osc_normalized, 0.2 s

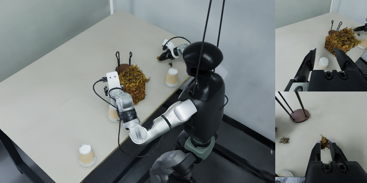R 403 -280 52, 75 26 -61, 32 -95 0, 20. L 345 171 210, 71 -50 -49, -57 -82 1, 49. Camera -321 786 1145, 44 -52 -73, -76 -65 0

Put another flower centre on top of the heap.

[-0.002, 0.014, 0.009, 0.002, -0.004, 0.013, 0.61, 0.000, 0.000, 0.000, 0.000, 0.000, 0.000, -0.21]
